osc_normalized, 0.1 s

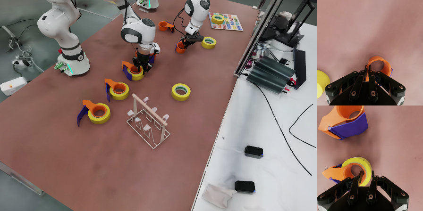R 398 -369 47, -10 -1 -99, 99 -2 -10, 36. L 551 60 39, -18 5 -98, -80 -59 12, 8. Camera 851 -1134 873, -22 55 -80, 89 45 6

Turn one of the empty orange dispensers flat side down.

[0.003, 0.001, 0.000, 0.000, 0.000, 0.000, -0.12, 0.000, 0.000, 0.000, 0.000, 0.000, 0.000, 0.99]
